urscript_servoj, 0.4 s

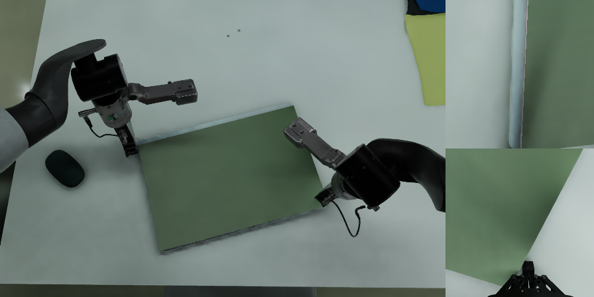R joints 89 48 -122 -111 114 44 -39, 349 -182 19, 17 1 -99, 66 -75 10, 0. L joints -84 37 113 -73 -34 49 -58, 432 238 19, -15 -2 -99, -93 -34 15, 0. Camera 138 4 864, 33 4 -94, 3 -100 -4
servoj([1.5447, 0.8329, -2.1330, -1.9454, 1.9864, 0.7659, -0.6784]) # right
rq_move(255) # right
servoj([-1.4659, 0.6387, 1.9638, -1.2740, -0.5971, 0.8614, -1.0192]) # left
rq_move(255) # left

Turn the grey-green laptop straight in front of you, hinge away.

servoj([1.5382, 0.8284, -2.1320, -2.0008, 2.0112, 0.7474, -0.7150]) # right
servoj([-1.4675, 0.6120, 1.9602, -1.2399, -0.6021, 0.8545, -1.0334]) # left
